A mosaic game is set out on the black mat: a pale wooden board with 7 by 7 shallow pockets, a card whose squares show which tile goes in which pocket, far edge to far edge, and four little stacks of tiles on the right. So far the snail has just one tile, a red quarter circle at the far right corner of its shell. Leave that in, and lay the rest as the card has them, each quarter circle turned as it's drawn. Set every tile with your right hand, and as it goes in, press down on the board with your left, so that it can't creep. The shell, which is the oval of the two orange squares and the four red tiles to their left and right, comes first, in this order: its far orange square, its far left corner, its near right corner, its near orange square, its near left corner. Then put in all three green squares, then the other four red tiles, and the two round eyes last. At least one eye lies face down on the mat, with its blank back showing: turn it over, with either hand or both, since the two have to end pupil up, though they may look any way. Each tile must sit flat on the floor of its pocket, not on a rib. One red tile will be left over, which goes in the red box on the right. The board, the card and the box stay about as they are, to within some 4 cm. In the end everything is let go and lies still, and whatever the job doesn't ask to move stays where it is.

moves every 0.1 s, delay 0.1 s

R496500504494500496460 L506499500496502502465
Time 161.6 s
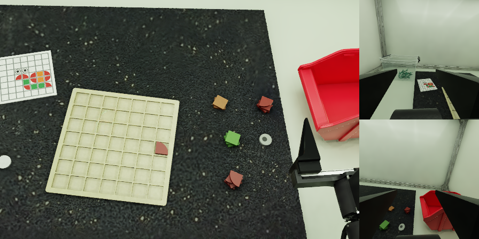C562 R571620318494506600599490507088 L423621310493503600600496508088

R491499508488499493460 L512499499491504505464
R482501514483496491472 L520500498489507506478
R478506519481496490491 L525502498488508506500
R475512521479495489500 L528507498487509506500
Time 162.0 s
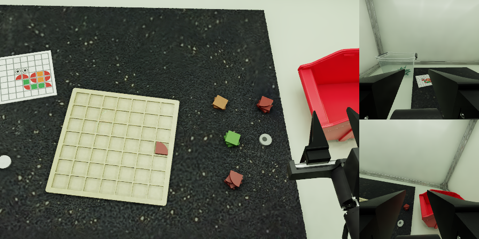C562 R568620321495519598598481508048 L428621309497513599600501503053

R474515521479494489500 L530509498487509507500
R476517520479494489500 L528513498487510507500
R477519520479495489500 L528515497487511506500
R479520519480494489500 L525517497488510506500
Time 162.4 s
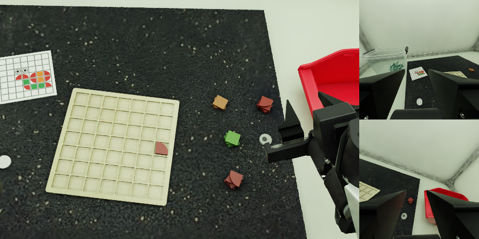C562 R559624328494542590593470520047 L438624309506529596599508491053

R479521519480493490500 L525517497489510506500
R480522518480493490500 L523519497488510506500
R479521518480493491500 L522520497488511506500
R480522517480492491500 L521521497489512505500
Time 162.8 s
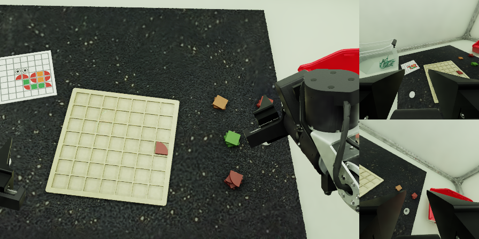C562 R553630334496563577586463535047 L447629309516542589597512477053

R481523517481492492500 L520522497490512505500
R481525516481492493500 L519522498490512504500
R482526515480491493500 L519522498491512504500
R483526514480490493500 L517523498491512504500
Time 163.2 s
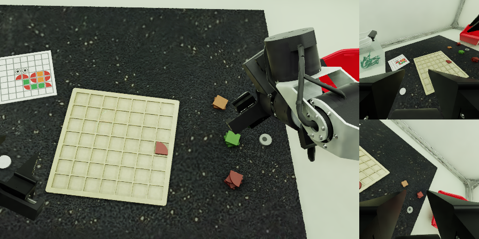C562 R546637340497580560577464552047 L455637308528554579591511460053

R484527514481491494500 L516525498491513503500
R485528513481491494500 L514526498492513503500
R486529512481491495500 L512527498492512503500
R492520509488495497500 L506519498494507502500
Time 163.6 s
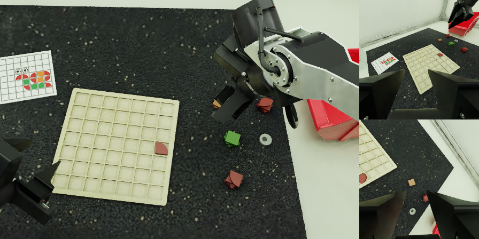C562 R540646344498592539566472570047 L462644308540562568582509444053

R494519507489495498500 L504519497495507501500
R494518505487494498500 L506518497496509501500
R493517507489494498500 L505519498495508501500
R495517505487493498500 L504517497494509501500
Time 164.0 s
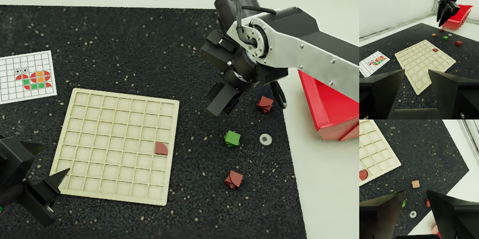C562 R537652346499597524558481579047 L465650308546565560576506435053

R496514503486493499500 L503514498495510500500
R498511504488495499500 L501511499495508500500
R498511503492496499500 L500509500497506500500
R499511501494497500500 L500509500498505500500
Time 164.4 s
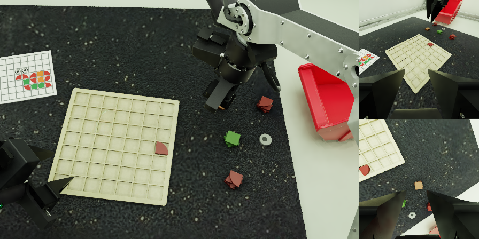C562 R536656347500600509551492586047 L466655307553569550567502426053

R499510500494497500500 L500510499498504500500
R500509500494497500500 L500510498498504500500
R499505501496499500500 L500507498498503500500
R500503501 L499504499
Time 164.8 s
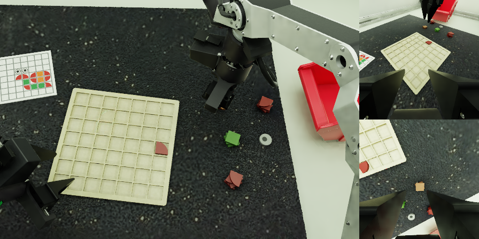C562 R536660347501600502547498588047 L466657307556569546563501423053

R499500500
hold
hold
hold
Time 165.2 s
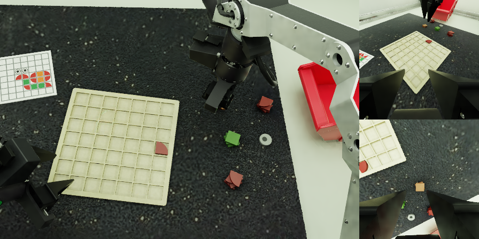C562 R536660347501600501547499588047 L466658307556570545563500422053

hold
hold
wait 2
R501509506500499500500 L503514503
R503518511500498500500 L506528506
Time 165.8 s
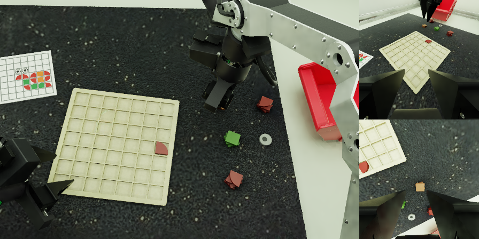C562 R536660347501600500547499588047 L466658307556569546563500422053

R504522508 L504531502
R503521502 L500527495496499501500
R501516499 L496519495
R501513498 L495515495
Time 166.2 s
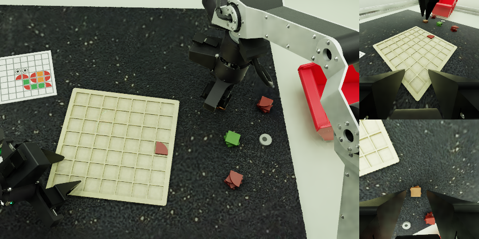C562 R536666350500600501546499589047 L468666309557568546562500422053

R501510498 L492517492
R501508499 L490516491
R501506499 L489516490
R501505499 L487519489496499503500
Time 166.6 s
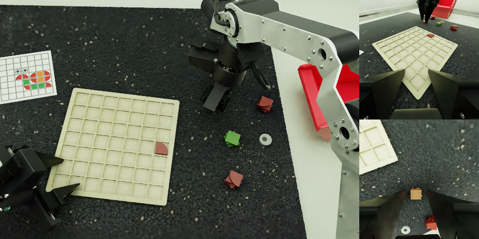C562 R536669350500600501546499589047 L467669309560565548562501421053

R501505499 L486521487495498505500
R501504499 L484523486493497506500
R501504499 L483525485492497507500
R501504499 L481527484492496507500
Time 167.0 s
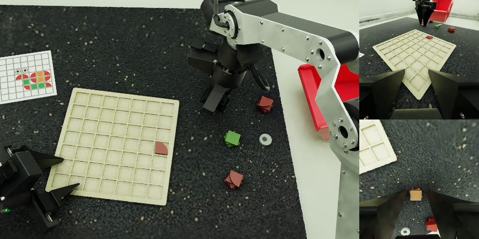C562 R536670350500600501546499589047 L467669309563561549560502420053

R501504499 L480529482491496508500
R501503499 L480530481489495509500
R501503499 L481530481488495510500
R501502499 L481529481488495510500
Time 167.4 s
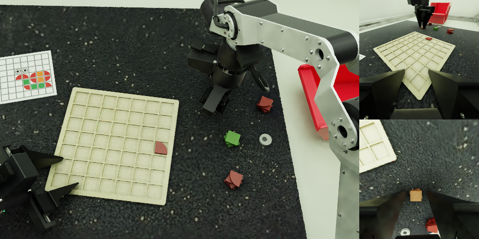C562 R536670350500600501546499589047 L467668309565558550559504419053

R501502499 L481529481488495510500
L481529481488495510500
L481529481488495510500
L481529481488495510500
L481529481488495510500
L481529481488494510500
R500502500 L481529481488494510500
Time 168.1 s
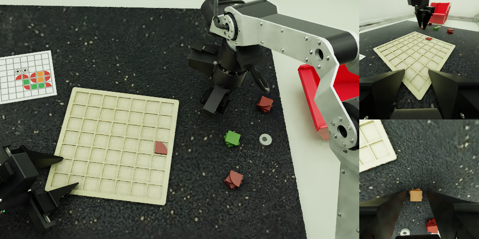C562 R536670350500600501546499589047 L467668309565557550559504419053

R500505500 L481529481488495510500
R500504500 L481530481487495510500
R500504500 L481529481487495510500
R500504500 L481530481487495510500
R500504500 L481530481487495510500
R500504500 L481530481487495510500
R500504500 L481529481488495510500
R500504500 L481529481488495511500
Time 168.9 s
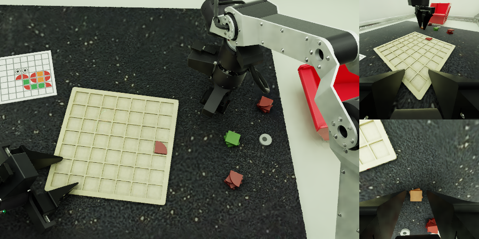C562 R536670350500600501546499589047 L467668309565557550559504419053

R500504500 L481529481488495510500
R500498499500501500494 L481530481487495510500
R500492499500501500494 L481529481487495510500
R500492500 L482529481487495510500
R500494501 L482530480487495511500
R500496502 L482529481488495511500
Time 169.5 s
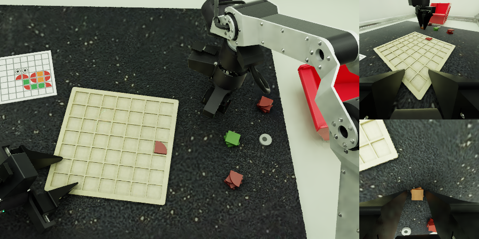C562 R537670349500600499546500589041 L466668309565557550559504419053

R500496501 L482529481488495510500
R500496501 L482530481487495510500
R500497501 L482529481487495510500
R500498501 L482529480487495510500
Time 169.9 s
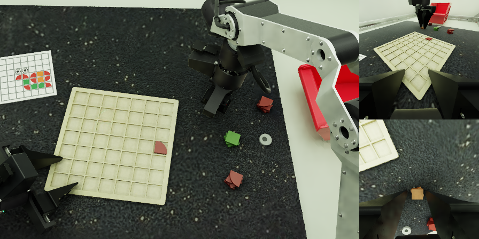C562 R537670349500600500546500589041 L466668309565557550559504419053

L482530480487495510500
L482530481487495510500
L482529481487495510500
L482529480487495510500
R500500500500500500475 L482530480487495510500
R500500500500500500475 L482530481487495510500
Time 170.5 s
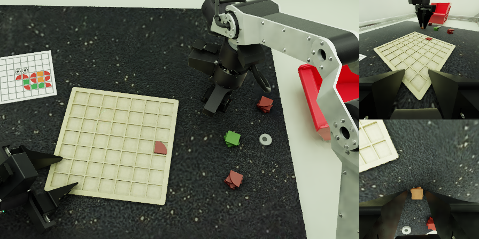C562 R537669349500600500546500589036 L466668309565557550559504419053

R500500500500500500487 L482529481487495510500
R500500500500500500494 L482529480487495510500
R500500500500500500494 L482530480487495510500
R500500500500500500493 L482529481487495510500
R500494500500500500504 L482529481487495510500
R500488500 L482530480487495510500
